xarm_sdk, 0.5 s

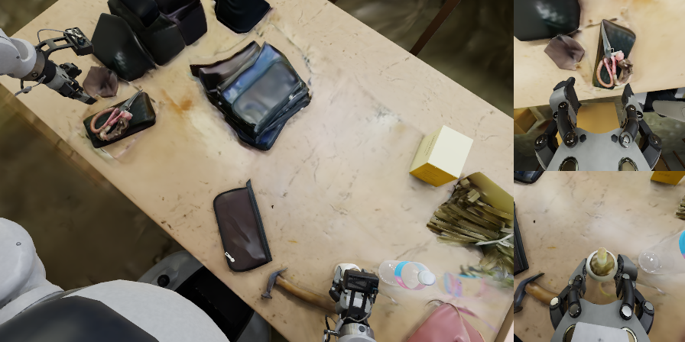R 370 -188 66, 69 44 -57, 53 -85 0, 51. L 248 634 167, 26 -2 -97, -11 -99 -1, 77. Camera 240 11 891, 20 18 -96, 67 -74 0
right.set_servo_cartesian([370.5, -187.8, 65.6, 179.6, -55.1, 32.6])
right.set_gripper_position(357)
left.set_servo_cartesian([248.1, 633.9, 166.6, -179.7, -15.1, -6.4])
left.set_gripper_position(541)

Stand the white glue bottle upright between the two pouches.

right.set_servo_cartesian([370.4, -187.7, 115.6, 179.6, -55.1, 32.7])
right.set_gripper_position(220)
left.set_servo_cartesian([248.0, 633.8, 166.6, -179.7, -15.1, -6.5])
left.set_gripper_position(547)
